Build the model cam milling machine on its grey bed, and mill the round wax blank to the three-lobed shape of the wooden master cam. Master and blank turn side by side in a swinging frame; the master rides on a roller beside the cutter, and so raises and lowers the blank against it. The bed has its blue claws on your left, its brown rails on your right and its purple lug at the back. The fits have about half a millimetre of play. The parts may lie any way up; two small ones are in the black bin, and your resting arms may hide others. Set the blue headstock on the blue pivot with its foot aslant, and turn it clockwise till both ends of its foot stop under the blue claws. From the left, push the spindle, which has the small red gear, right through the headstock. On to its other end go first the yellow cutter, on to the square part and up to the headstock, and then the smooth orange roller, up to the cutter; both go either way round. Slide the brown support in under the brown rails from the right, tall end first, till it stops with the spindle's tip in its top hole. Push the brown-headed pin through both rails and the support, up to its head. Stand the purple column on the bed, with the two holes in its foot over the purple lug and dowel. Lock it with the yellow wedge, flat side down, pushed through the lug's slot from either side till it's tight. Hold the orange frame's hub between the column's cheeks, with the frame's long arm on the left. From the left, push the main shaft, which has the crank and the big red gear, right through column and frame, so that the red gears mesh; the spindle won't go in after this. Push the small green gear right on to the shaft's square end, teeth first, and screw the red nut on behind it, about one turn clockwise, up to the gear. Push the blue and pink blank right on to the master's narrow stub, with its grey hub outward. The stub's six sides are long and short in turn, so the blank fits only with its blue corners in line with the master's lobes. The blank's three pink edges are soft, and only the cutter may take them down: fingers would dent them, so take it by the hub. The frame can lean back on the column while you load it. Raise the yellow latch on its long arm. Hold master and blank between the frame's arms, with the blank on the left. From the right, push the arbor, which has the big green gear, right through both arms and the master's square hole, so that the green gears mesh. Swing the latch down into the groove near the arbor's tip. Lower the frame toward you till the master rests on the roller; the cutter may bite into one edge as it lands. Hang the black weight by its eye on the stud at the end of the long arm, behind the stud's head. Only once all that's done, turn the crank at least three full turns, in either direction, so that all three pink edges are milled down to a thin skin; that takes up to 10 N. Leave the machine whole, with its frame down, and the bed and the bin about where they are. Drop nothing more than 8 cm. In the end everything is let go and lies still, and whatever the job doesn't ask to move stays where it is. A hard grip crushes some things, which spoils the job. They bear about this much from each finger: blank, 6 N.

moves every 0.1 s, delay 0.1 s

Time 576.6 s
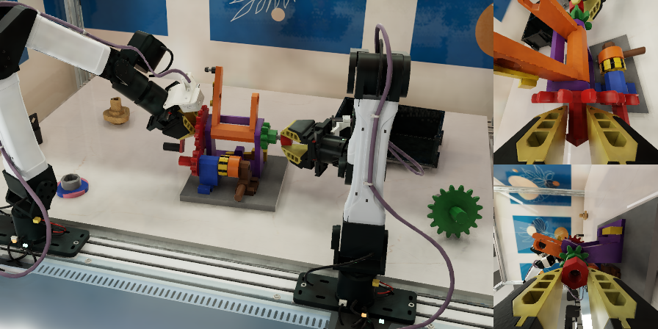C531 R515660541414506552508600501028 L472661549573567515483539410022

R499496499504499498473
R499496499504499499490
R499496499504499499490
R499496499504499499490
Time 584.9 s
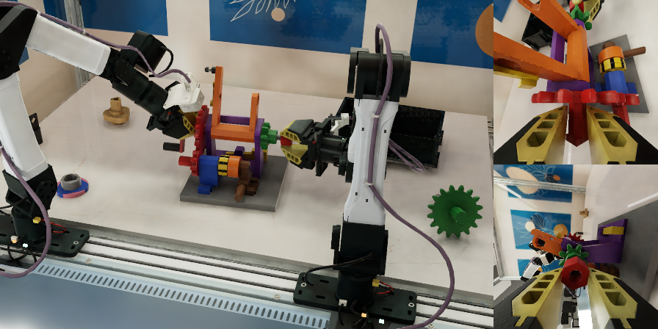C531 R514660540413506548509599504029 L472661549573566516483540410022

R500495502480500504490
R500495502476501505490
R500495502474501506490
R500495503473501506490
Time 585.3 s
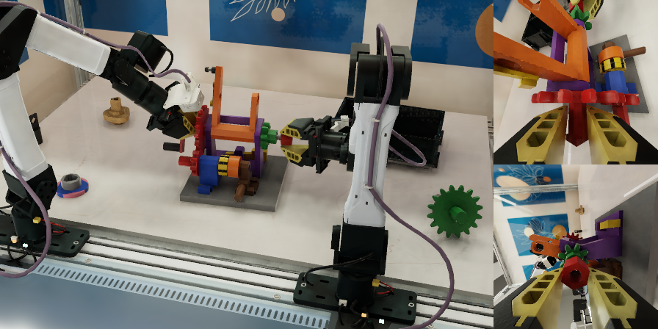C531 R514660540412511546506599487029 L472661549573566516483539410022

R500495503472501506490
R500495503471501506490
R500495503471501506490
R501495503471502506490
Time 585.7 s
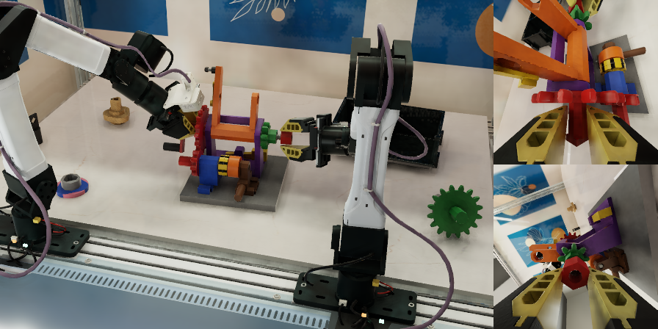C531 R514660541410518540500591458029 L472661549573567516484539409022

R501496504471502505490
R501496504471502505490
R500496504471502505490
R500497505471501505490
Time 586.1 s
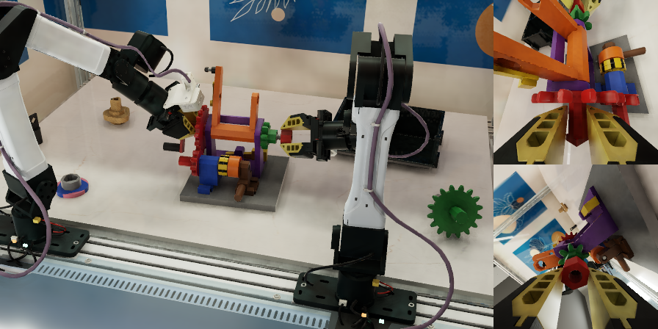C531 R514660541410524535495576435029 L472661549573566515484539409022

R500497505471501506490
R500497505471500507490
R500497505472500507490
R500498505472500507490
